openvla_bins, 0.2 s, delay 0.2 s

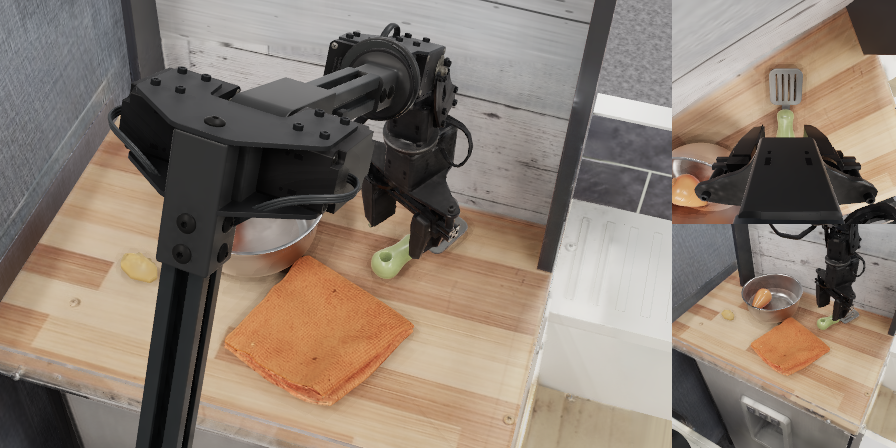R 50 0 847, 0 66 75, 67 56 -49, 37. Camera 684, 0 -65 -76

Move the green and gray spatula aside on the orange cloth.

127 135 136 128 127 130 177
